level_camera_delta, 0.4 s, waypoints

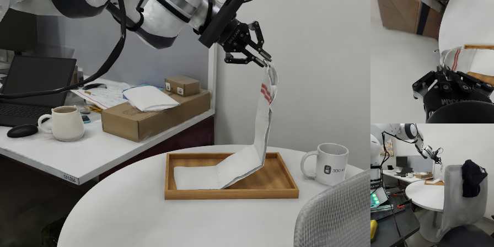R 202 229 1025, 80 59 -6, -60 80 -8, 9. Camera 573, 0 36 93, 100 0 0

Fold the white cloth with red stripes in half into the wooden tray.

R503554507505499498491
